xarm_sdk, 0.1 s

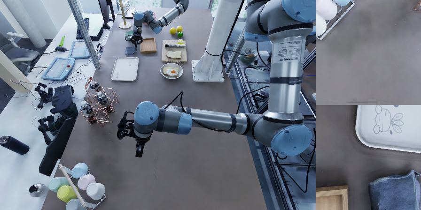R 661 -260 65, 20 2 -98, 98 10 20, 9. L 488 819 289, 17 -3 -99, -6 -100 2, 88. Camera 392 1105 1033, 2 -57 -82, -100 -4 0
right.set_servo_cartesian([661.4, -260.3, 65.2, 168.7, 0.1, 95.8])
right.set_gripper_position(88)
left.set_servo_cartesian([487.8, 819.3, 289.1, 178.9, -9.6, -3.1])
left.set_gripper_position(850)

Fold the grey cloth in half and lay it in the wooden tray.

right.set_servo_cartesian([630.3, -280.6, 119.7, 168.7, 0.1, 97.8])
right.set_gripper_position(0)
